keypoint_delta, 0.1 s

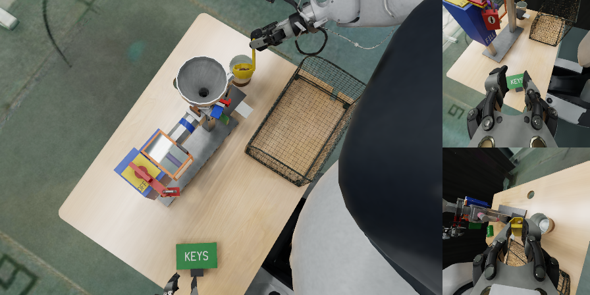R 87 903 472, -87 45 -19, 22 70 68, 21. L -81 867 -130, 14 47 87, 99 0 -16, 29. Camera 1107, 0 98 20, 100 0 0

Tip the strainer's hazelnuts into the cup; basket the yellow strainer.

R500509501504514517495485488 L500500500504500499495500501
